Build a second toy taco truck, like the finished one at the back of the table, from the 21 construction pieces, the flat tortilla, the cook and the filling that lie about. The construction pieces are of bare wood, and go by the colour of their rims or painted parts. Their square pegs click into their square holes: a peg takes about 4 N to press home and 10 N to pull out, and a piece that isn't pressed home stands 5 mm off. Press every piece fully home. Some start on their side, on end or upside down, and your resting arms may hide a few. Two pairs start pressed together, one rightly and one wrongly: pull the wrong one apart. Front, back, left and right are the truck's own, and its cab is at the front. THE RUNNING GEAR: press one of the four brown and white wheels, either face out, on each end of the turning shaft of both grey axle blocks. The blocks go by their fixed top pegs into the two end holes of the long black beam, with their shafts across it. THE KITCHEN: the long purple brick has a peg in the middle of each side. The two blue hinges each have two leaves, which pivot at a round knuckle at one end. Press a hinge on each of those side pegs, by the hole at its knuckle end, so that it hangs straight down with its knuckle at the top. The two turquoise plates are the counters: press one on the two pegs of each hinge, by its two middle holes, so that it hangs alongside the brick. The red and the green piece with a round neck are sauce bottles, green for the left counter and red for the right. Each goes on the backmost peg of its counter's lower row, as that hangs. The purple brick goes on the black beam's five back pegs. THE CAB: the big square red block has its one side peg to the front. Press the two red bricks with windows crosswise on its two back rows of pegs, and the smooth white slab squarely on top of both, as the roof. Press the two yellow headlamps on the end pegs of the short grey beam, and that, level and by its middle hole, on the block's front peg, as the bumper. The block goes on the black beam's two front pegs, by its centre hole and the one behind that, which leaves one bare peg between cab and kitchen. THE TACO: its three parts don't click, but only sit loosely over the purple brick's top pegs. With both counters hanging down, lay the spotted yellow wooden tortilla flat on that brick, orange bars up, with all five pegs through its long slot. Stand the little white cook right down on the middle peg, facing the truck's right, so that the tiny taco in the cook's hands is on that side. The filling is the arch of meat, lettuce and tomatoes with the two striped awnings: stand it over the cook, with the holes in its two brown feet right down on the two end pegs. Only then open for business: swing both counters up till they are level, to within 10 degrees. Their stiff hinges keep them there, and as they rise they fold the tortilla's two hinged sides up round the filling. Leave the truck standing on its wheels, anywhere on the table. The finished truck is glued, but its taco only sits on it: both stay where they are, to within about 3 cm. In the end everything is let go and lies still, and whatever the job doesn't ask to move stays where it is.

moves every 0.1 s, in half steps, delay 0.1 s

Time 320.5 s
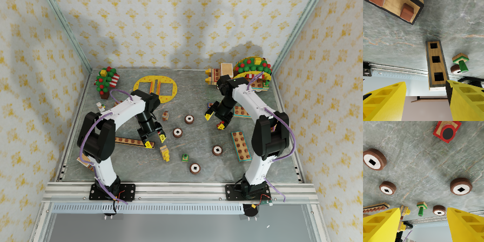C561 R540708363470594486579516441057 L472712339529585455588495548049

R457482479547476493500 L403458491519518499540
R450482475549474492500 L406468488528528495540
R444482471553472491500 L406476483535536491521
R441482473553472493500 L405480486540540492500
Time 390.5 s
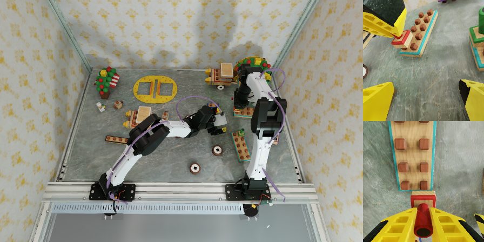C561 R578721395500600499487499401015 L557728379580546539523536409082

R518518497
R518512497
R517506499
R518506497
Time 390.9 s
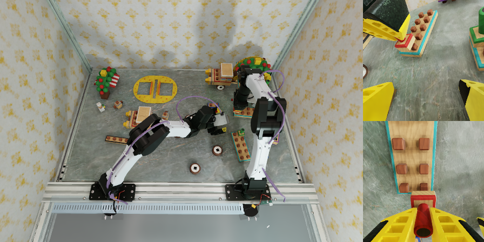C561 R578723395500600499487499401015 L557728379580546539523536409082

R517504495
R517504495
R516504496
R510502498
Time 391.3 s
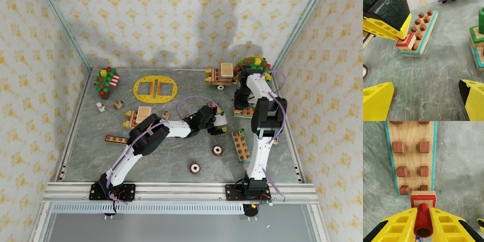C561 R579723395500600499486499401015 L557728379580546539523536409082

R504502498
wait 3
R499506498
R499510498
R499508498
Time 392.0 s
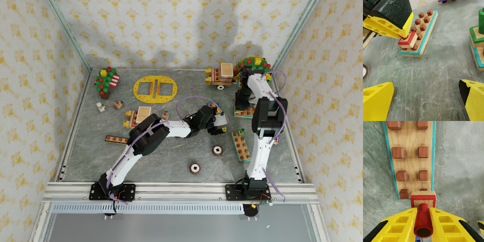C561 R580724394500600498485498401015 L557728379580546539523536409082

R499504503
R500500504
R500500504
hold
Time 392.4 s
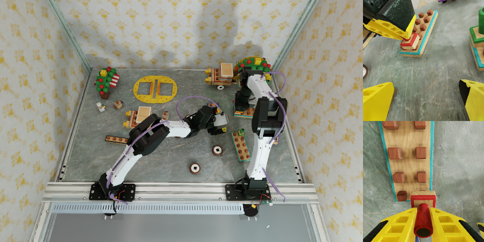C561 R580725394500600498485498401015 L557728379580546539523536409082

hold
hold
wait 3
R499510498
R500522496496500500490
